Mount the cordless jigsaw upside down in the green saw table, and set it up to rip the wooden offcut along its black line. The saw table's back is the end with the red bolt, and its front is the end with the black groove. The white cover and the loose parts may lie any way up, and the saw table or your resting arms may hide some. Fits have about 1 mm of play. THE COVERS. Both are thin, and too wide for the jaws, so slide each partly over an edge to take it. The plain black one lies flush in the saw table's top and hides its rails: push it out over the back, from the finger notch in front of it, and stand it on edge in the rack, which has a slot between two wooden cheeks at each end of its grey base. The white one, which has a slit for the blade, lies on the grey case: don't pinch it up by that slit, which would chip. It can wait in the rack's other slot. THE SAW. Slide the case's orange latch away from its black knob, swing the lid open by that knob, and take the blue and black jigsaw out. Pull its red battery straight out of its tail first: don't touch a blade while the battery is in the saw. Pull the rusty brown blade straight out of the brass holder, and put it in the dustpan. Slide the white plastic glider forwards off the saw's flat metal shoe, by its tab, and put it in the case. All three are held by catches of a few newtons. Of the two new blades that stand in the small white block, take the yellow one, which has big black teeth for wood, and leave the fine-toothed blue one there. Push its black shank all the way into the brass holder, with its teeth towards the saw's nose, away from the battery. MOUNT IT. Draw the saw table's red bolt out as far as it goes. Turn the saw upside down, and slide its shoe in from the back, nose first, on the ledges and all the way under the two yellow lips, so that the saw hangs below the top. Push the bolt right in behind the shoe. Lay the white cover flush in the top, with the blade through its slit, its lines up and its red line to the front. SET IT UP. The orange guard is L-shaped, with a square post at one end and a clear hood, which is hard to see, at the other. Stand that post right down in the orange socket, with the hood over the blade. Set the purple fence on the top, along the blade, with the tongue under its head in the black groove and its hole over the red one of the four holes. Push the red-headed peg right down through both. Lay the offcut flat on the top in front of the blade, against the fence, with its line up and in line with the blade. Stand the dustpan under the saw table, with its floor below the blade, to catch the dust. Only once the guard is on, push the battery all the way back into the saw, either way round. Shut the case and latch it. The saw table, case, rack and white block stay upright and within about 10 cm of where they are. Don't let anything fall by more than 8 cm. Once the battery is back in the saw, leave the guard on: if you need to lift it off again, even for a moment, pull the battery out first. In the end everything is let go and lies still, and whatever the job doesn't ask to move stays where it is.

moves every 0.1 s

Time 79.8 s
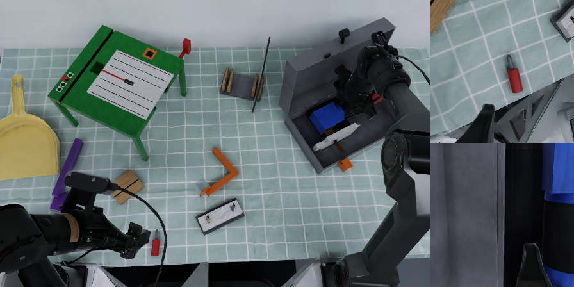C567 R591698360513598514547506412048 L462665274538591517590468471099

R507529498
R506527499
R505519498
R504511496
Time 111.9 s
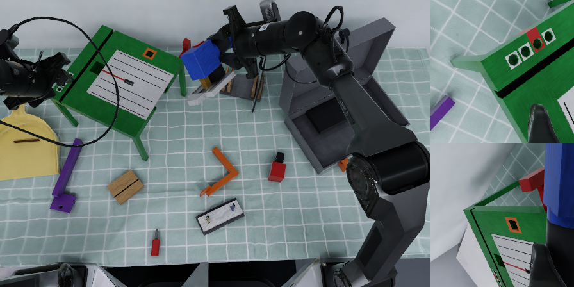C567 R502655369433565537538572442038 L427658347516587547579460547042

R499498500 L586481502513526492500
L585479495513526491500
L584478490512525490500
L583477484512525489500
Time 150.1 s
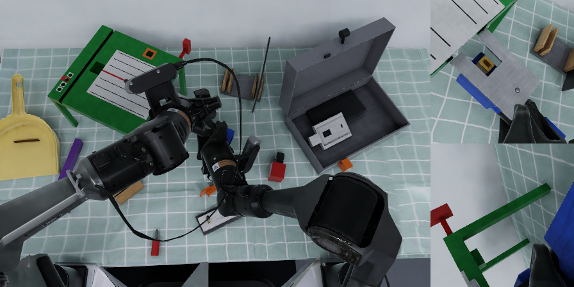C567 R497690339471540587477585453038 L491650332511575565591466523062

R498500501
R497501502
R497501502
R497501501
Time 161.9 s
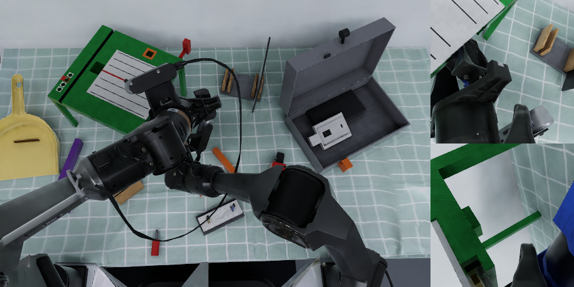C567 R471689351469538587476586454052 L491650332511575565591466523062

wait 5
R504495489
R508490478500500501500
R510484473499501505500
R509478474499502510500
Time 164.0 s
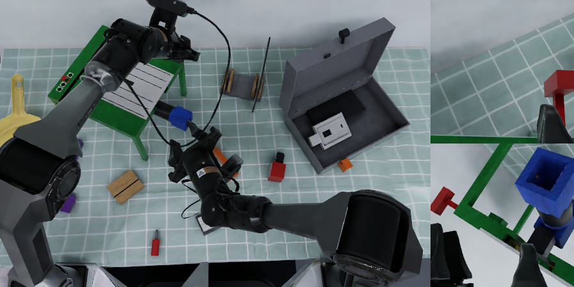C567 R486678330463542583436553445052 L484666379527578557591499458031

R514489519496492494500 L502494505502502498500
R515488524498489489500 L502494503
R515486524500487488500 L501495502
R514482524501486488500 L501497502
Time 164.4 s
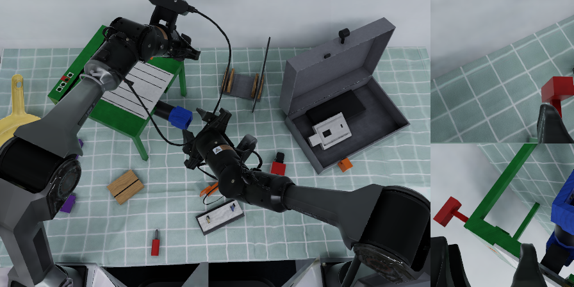C567 R492677337460550577449558436052 L484665379528577557590499457031

R514478522503485490500 L501497501
R514475521504484490500 L501497501
R515474518505485491500 L500498502
R516472517506484491500 L500498501
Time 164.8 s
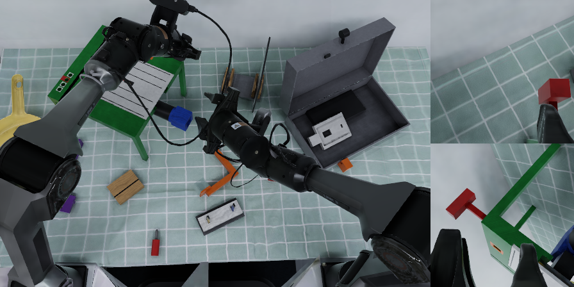C567 R498672344455553571468565431052 L485665380529577557590498457031

R523464517509481490500 L499498501
R530457518512477488500
R522464512510482491500
R510475506507488494500
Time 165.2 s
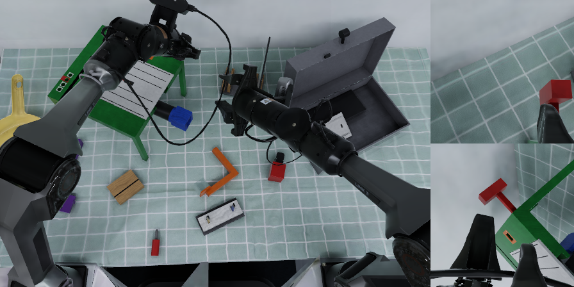C567 R506663349447553567487573432052 L485665380529577557590498457031

R509479503507490495500
R512475504508489495500
R517469505511487494500
R518466504512487495500
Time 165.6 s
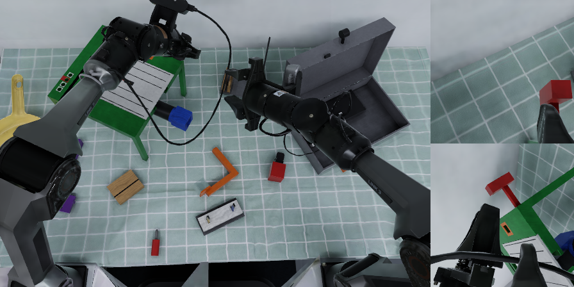C567 R511659350443552563503578438052 L485665380529577557590498457031

R518466501512487494500
R518466500513487494500
R517467498513487494500
R518468497514487493500
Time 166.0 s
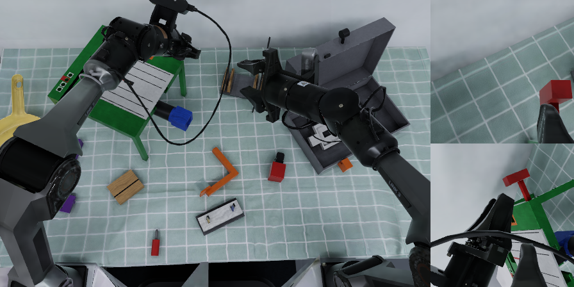C567 R517652350439550561516584447052 L485665380529577557590498457031

R517469495514487494500
R517468494514487494500
R516469493514487494500
R516469492514488494500
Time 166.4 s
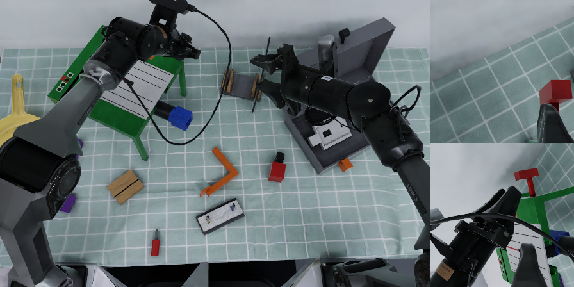C567 R524645349434547559530588464052 L485665380529577557590498457031

R515472491514489492500
R514475490513490491500
R512482491512493488500
R511489491511495486500
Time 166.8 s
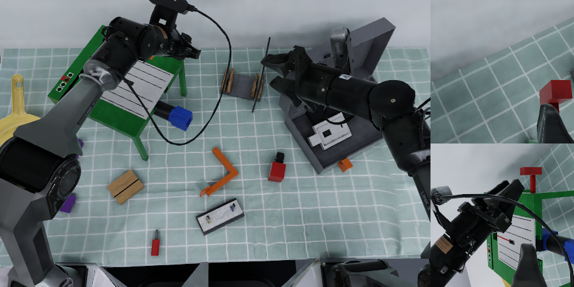C567 R528640346433547557542588477052 L485665380529577557590498457031

R511493493510497484500
R512495495510499484500
R514495497511500483500
R514493497511501484500
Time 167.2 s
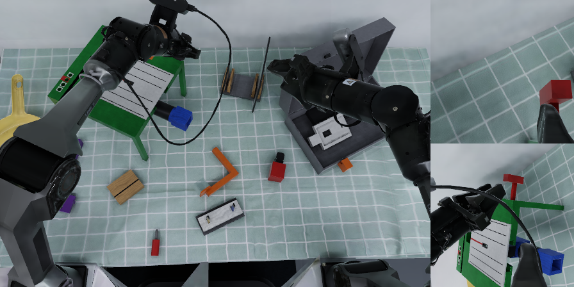C567 R533640344441553561558580487052 L485665380529577557590498457031

R514493497511501485500
R514493498511501485500
R514491499512501485500
R514489499512501485500
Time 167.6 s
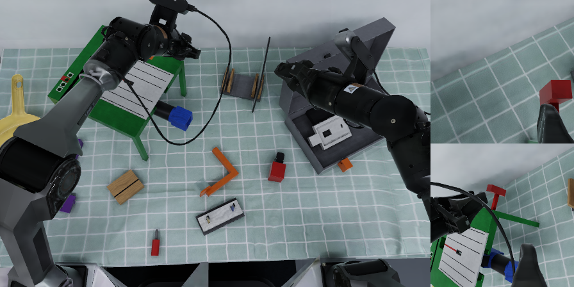C567 R537640343450555567571570496052 L485665380529577557590498457031

R514487499513501486500
R514486499513501486500
R511486500511501489500
R509486500510501490500
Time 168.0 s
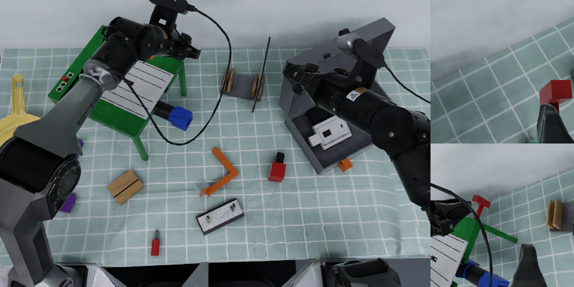C567 R541637343458554573581559503052 L485665380529577557590498457031

R506489500507501495500
R503491500505501498500
R501492500503501500500
R501492501
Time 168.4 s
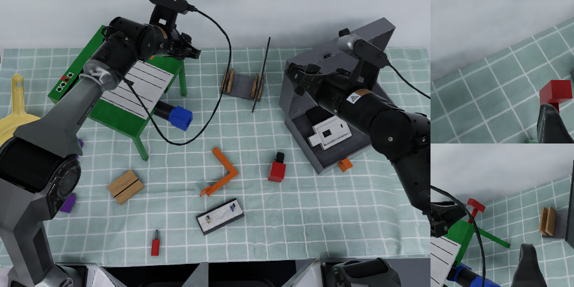C567 R542637343460554574583556504052 L485665380529577557590498457031

R500492501
R500492501
R500492501
R500494501
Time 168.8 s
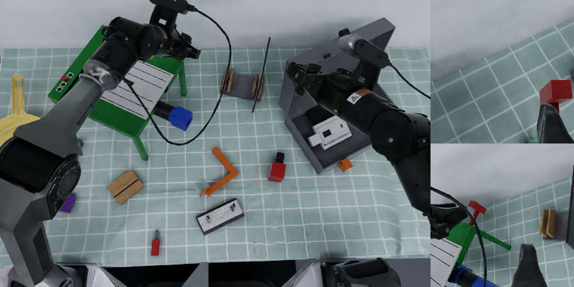C567 R542636343460553575583556505052 L485665380529577557590498457031

R500495500
R500497500
R500497501
hold
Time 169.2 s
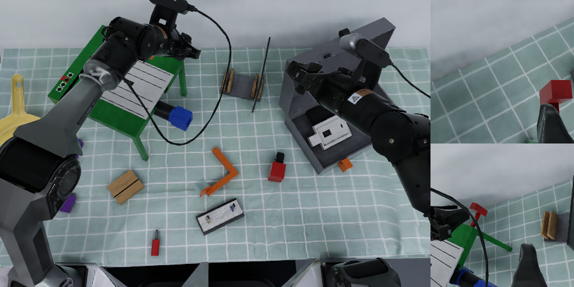C567 R542635343460552576583556505052 L485665380529577557590498457031

hold
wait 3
L502507505
L505513510
L507519514
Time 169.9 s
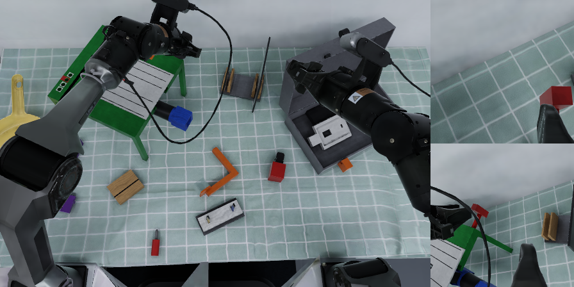C567 R542635343460552576583556505052 L485665381529576558590498457031

L507525515500499500500
L507524513
L507520512
L505513508
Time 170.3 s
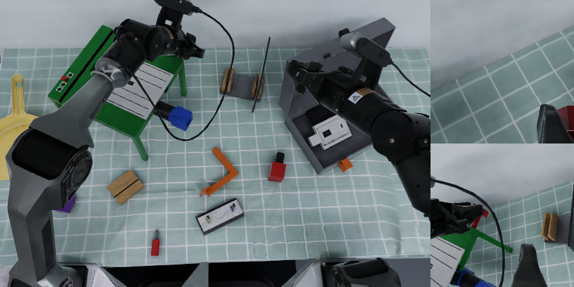C567 R542635343460552576583556505052 L487671385529576558590498457031

L503509505
L501506502
L501506502
L501506501499500501477
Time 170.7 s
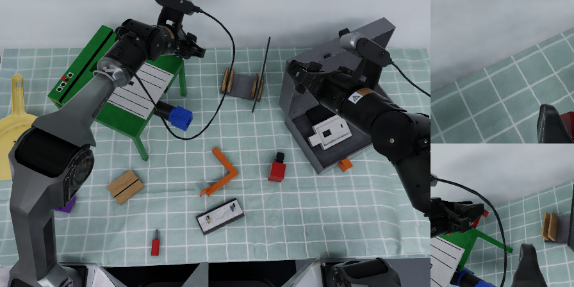C567 R542635343460552576583556505052 L487672386529576558590498457025

L501506501499500501477
L500505501499500501489
L500505500499500501493
L500505500499499500493
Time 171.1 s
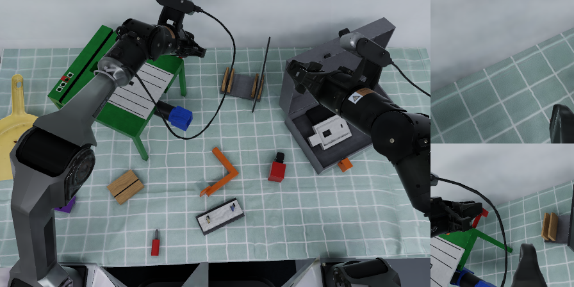C567 R542635343460552576583556505052 L488672386529576558590498457015

L500504500499499500493
L499504501
L499504501
L500504500
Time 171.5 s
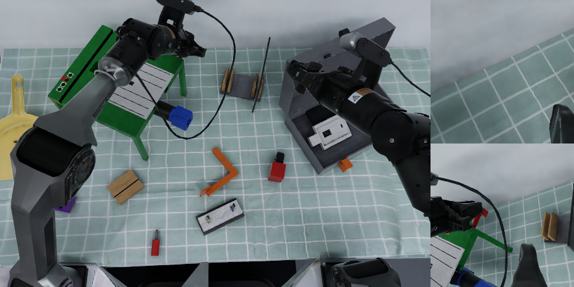C567 R542635343460552576583556505052 L487672386529576558590498457015

L500504500
L500503500
L500503500
L500503500
L500503499
L500503499
L500503499
L500503499
L500503499
L500503499
L500502500
L500502500
L497503494
L493503489
L491504484
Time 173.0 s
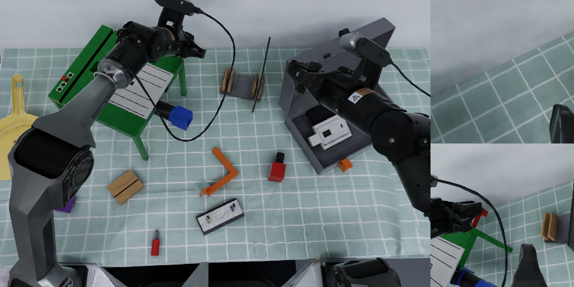C567 R542635343460552576583556505052 L487672386529574560591499458015

L490505479497501502490
L491505482496501502490
L494505487496501502490
L495505490496501502490
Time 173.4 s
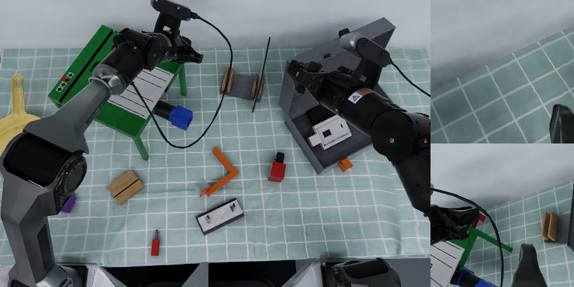C567 R542635343460552576583556505052 L486672383529574561591499458015

L496505490495501502490
L495504491495501502490
L495505491496501502490
L496503492496501502490
L496503492496501502490
L496503493496501502490
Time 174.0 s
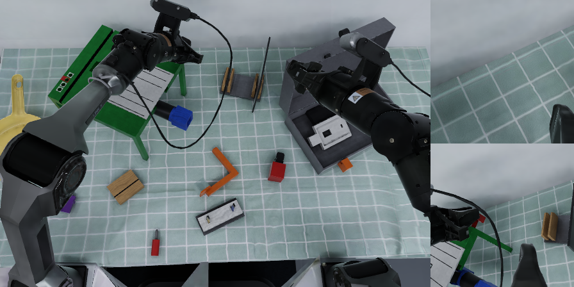C567 R542635343460552576583556505052 L486672383529574560590499457015

L497503493497501502490
L497503494497500501490
L498503496
L499503497
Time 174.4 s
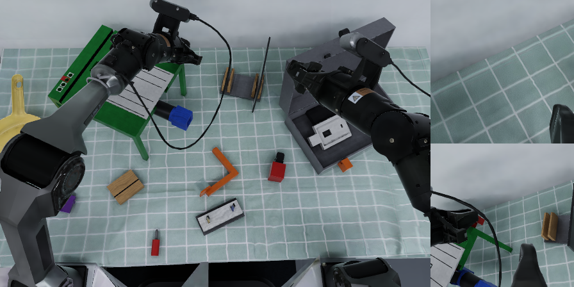C567 R542635343460552576583556505052 L485672382529575559590499457015

L499502498
L499502499
L500502499
L500502500
L500502500
L500502500
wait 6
L501501501500500500516
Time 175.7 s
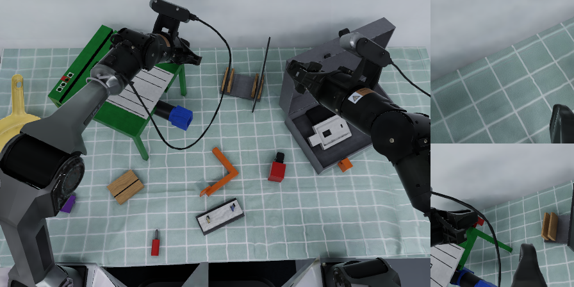C567 R542635343460552576583556505052 L485672381529576558590499457016

L502500502501500499516
L502499503501501500512
L502492507505502501500
L501491507505503501500
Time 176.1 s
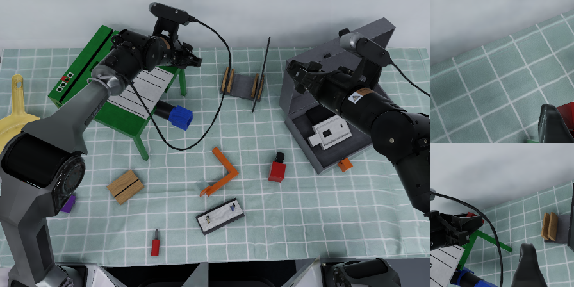C567 R542635343460552576583556505052 L485674380529578556591495460029

L502491507505503502500
L501492507506503502500
L502492507506503502500
L502492507506503502500
L501493505505503502500
L501493505504502501500
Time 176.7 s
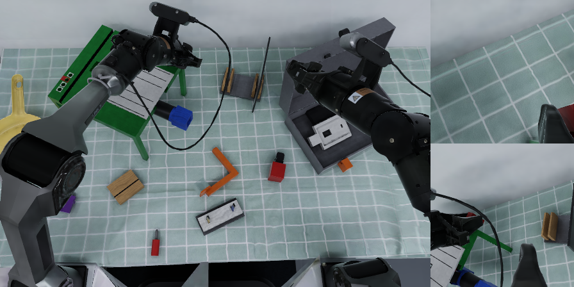C567 R542635343460552576583556505052 L485674380528578556591497458029

L502493504503501500500
L502493503
L502493503
L502493502
L502493502
L502493502
L502494502
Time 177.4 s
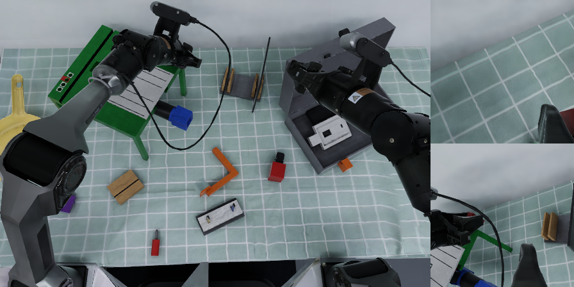C567 R542635343460552576583556505052 L485675381528578556590498457029

L501494501
L501494501
L501495501
L501495501
L500496501
L500496501
L500497500
L500497500
L500498500
L500498500
L500498500
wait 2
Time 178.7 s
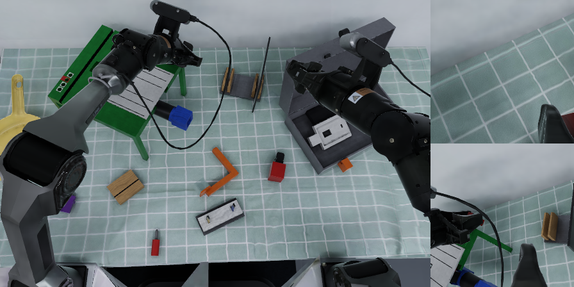C567 R542635343460552576583556505052 L485674381528577557591498458029

hold
hold
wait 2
L496491492
L492482486
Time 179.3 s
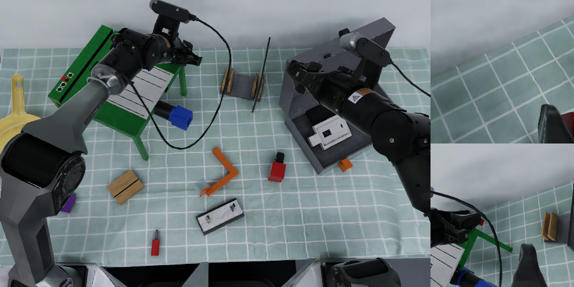C567 R542635343460552576583556505052 L485671381529576558591498458029

L501481470495498498500
L511486457489497496500
L523496443482493494500
L534502434477492494500
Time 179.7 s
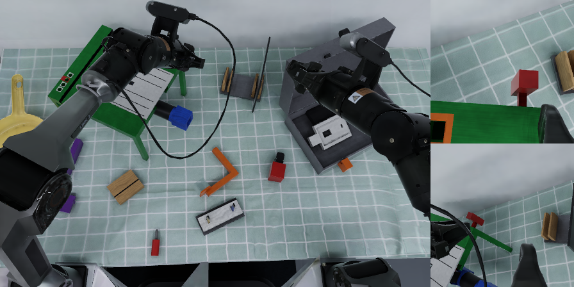C567 R542635343460552576583556505052 L487664371530578555592491462029

L535506428475489495493
L531507425474487496493
L526512425475485498500
L523519425475484500500
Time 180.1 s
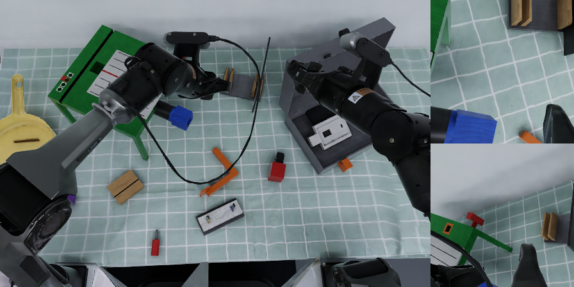C567 R542635343460552576583556505052 L499663348530588538595477478023

L519529426476484502500
L516535427477483504500
L510537427478482506500
L505537426480482508500
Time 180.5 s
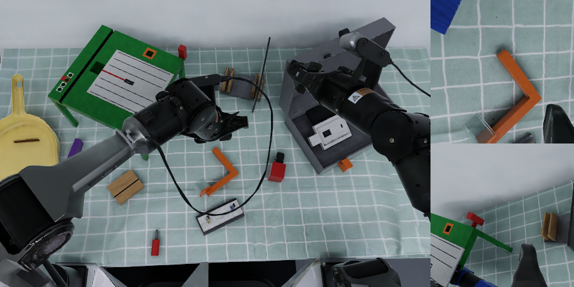C567 R542635343460552576583556505052 L507673322522596519597476505023

L499536426482481510500
L494535426484480512500
L488532428486480514500
L483530430488480515500
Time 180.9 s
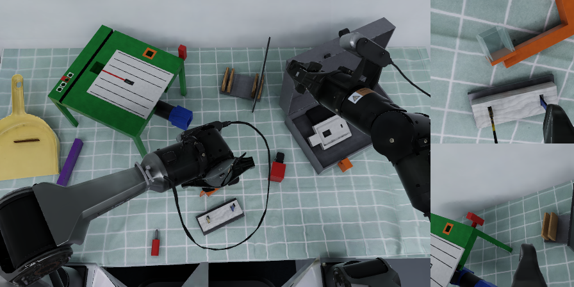C567 R542635343460552576583556505052 L507681302512599508596486526023

L481524443491483514500
L480520454494486513500
L485513473497491509500
L489508485498496507500
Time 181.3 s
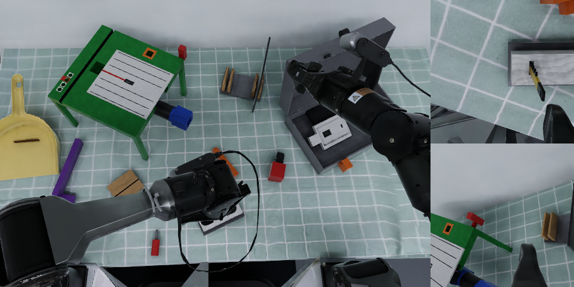C567 R542635343460552576583556505052 L504687286500600501591499542023

L491505493499499505500
L492505495499500504500
L493505496499500504500
L493505496499500504500
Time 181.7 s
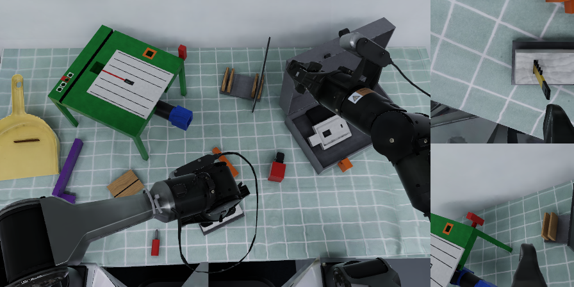C567 R542635343460552576583556505052 L503687286499600501590500543023

L494504496499500504500
L495503497
L497503499
L498503500
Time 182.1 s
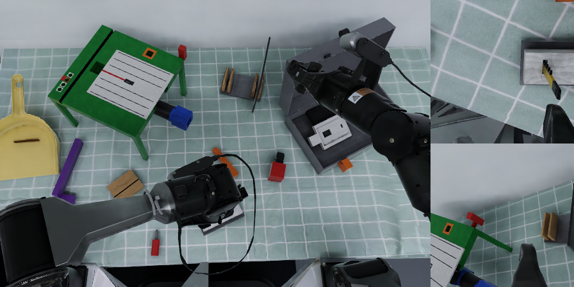C567 R542635343460552576583556505052 L502687285497600501590503543023

L499502500
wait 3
L500510500501499500500
L500519500
L501525501502498499500
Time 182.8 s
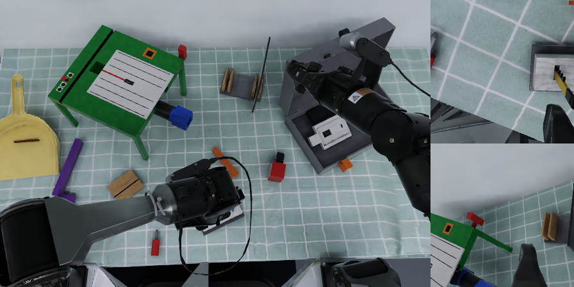C567 R542635343460552576583556505052 L500690284494600500590505544023

L503526501503498498500
L503523502502498497500
L504519502501499497500
L504511502
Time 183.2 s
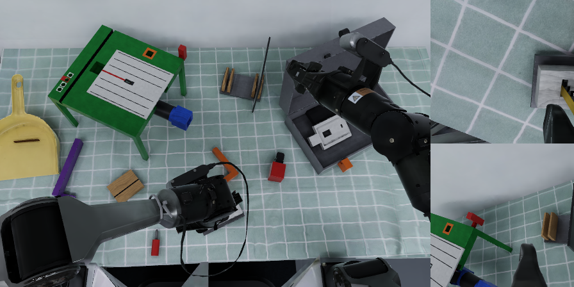C567 R542635343460552576583556505052 L500698285495600502589503545023

L503505502
L503501502
L503501502
L503500502501499499477
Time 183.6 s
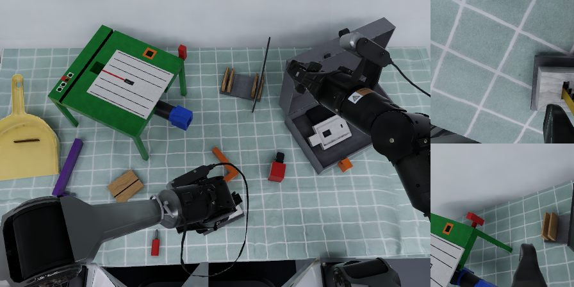C567 R542635343460552576583556505052 L500699285496600502589503545017

L503500502501499499477
L502500502500499499491
hold
hold
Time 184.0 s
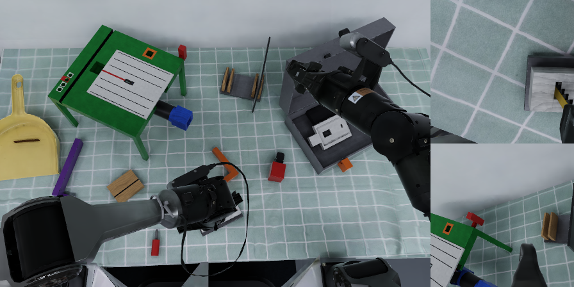C567 R542635343460552576583556505052 L501699285496600503589502546002

hold
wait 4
R492502495497501507471 L501496500
R484503490493501514471 L500491500
R472505481486502525484 L501488500
